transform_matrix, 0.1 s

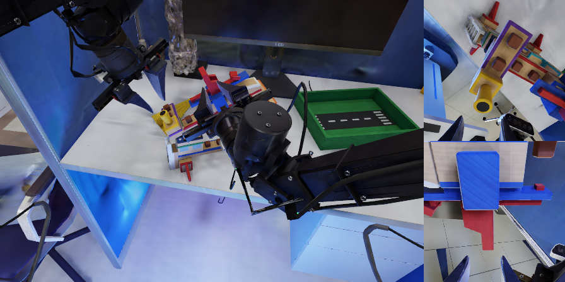R 369 -2 253, 94 32 8, -27 88 -40, 28. L 352 107 229, 12 -38 -92, 71 -61 35, 33. Camera -57 8 536, 71 -2 -71, 0 -100 3
right matrix: 0.200 -0.266 0.943 0.369 -0.351 0.879 0.323 -0.002 -0.915 -0.396 0.082 0.253; gripper: 0.028
left matrix: 0.692 0.712 0.121 0.352 0.695 -0.612 -0.377 0.107 -0.195 0.345 -0.918 0.229; gripper: 0.033

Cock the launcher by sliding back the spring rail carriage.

right matrix: 0.199 -0.267 0.943 0.374 -0.349 0.880 0.323 0.000 -0.916 -0.393 0.082 0.253
left matrix: 0.693 0.712 0.115 0.352 0.694 -0.614 -0.377 0.105 -0.197 0.341 -0.919 0.224; gripper: 0.034
